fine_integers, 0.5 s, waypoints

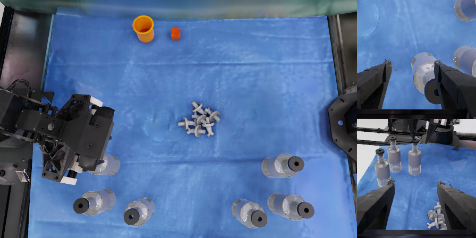R -40 -233 336, -13 98 -14, 99 14 1, 42. L -81 176 182, -13 -36 -93, -97 22 5, 42. Camera -142 5 680, 24 4 -97, 1 -100 -4
-3994,-23268,33564,-11994,-13900,-10547,4221,-8052,17619,18219,17555,-21771,2865,4215

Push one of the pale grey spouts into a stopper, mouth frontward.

-3988,-23266,33543,-11992,-13910,-10552,4288,-16,3488,11180,23451,-19614,-3239,4278
